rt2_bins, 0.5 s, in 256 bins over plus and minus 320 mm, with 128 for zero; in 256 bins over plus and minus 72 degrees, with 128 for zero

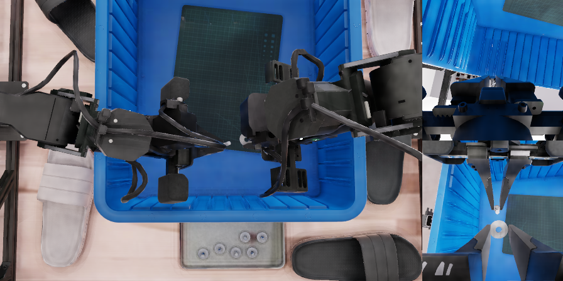R -76 -53 260, -15 58 -80, 98 2 -17, 20. L -85 0 213, -8 -87 -49, 98 0 -17, 9. Camera -118 -7 861, 6 2 -100, 0 -100 -2

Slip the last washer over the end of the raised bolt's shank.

0 128 129 128 130 128 128 255 128 128 128 128 128 128 255
